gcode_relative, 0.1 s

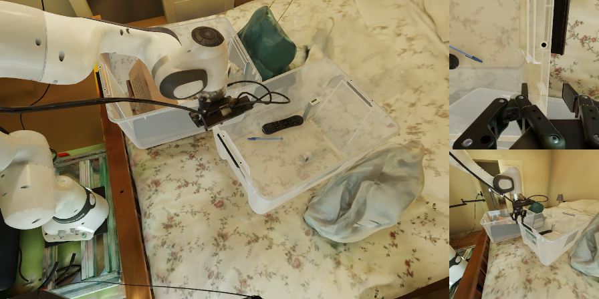R 489 106 175, 0 0 -100, -97 -22 0, 50. Camera 401 -362 908, 12 45 -89, 97 -26 0

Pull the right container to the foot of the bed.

G91 G1 X0.0 Y0.0 Z0.0 A0.0 B0.0 C0.0 S49.8
